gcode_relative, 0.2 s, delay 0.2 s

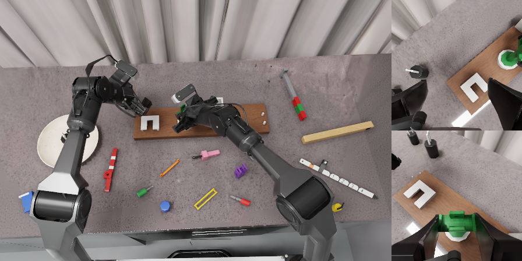R 452 32 98, 53 46 -71, 66 -76 0, 48. L 475 181 143, 46 -24 -86, -62 -78 -11, 90. Camera 2 9 852, 45 -1 -89, -3 -100 0

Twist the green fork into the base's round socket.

T1 G91 G1 X-0.1 Y-0.6 Z-0.1 A0.0 B0.2 C-6.9 S3.6
T2 G91 G1 X0.0 Y0.0 Z0.0 A0.0 B0.0 C0.0 S90.2
